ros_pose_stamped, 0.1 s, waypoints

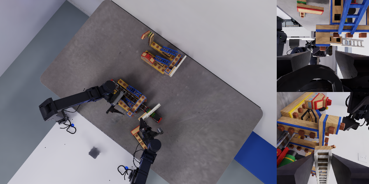R 311 -120 157, 53 82 -21, -3 26 96, 31. L 297 -7 193, -3 -94 -35, 100 -2 -1, 48. Camera 296 -116 1526, 10 9 -99, 61 -79 -1
right_pose: {position: {x: 0.3107, y: -0.1202, z: 0.1572}, orientation: {x: 0.156, y: 0.762, z: 0.586, w: 0.226}}
right_gripper: {position: 0.0313}
left_pose: {position: {x: 0.2971, y: -0.0073, z: 0.1927}, orientation: {x: 0.586, y: 0.575, z: -0.411, w: 0.396}}
left_gripper: {position: 0.0481}

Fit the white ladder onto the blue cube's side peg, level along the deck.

right_pose: {position: {x: 0.2949, y: -0.1096, z: 0.1712}, orientation: {x: 0.135, y: 0.716, z: 0.665, w: 0.168}}
right_gripper: {position: 0.0000}
left_pose: {position: {x: 0.2965, y: -0.0069, z: 0.1931}, orientation: {x: 0.591, y: 0.571, z: -0.408, w: 0.398}}
left_gripper: {position: 0.0487}
